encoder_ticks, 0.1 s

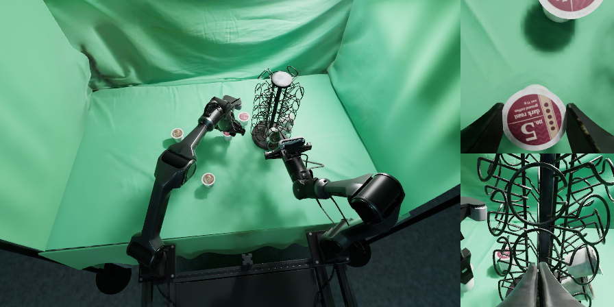R joints 36 87 -20 33 -58 -16, 343 -162 177, 97 16 -16, 16 -99 0, 0. L joints -32 138 -125 3 67 -1, 465 16 50, 20 -12 -97, -52 -85 0, 49. Camera -163 46 991, 48 -3 -87, -8 -100 -1
2459,3040,1815,2418,1392,1862,0,1685,3620,625,2085,2808,2036,49

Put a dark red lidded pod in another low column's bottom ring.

2459,3040,1815,2418,1392,1862,0,1684,3615,628,2086,2805,2035,43
